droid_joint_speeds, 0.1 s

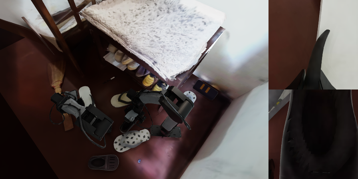R joints 52 93 41 -41 -31 -96, 65 -6 17, -44 27 -86, 55 84 -2, 98. L joints 62 56 26 -43 19 33, 134 365 53, 42 9 -90, 42 -90 11, 15. Camera -154 -14 871, 47 1 -88, 6 -100 2

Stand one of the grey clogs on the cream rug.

[-0.02, 0.00, -0.01, 0.01, -0.03, -0.03, 0.42, 0.00, 0.00, 0.00, 0.00, 0.00, 0.00, 1.00]
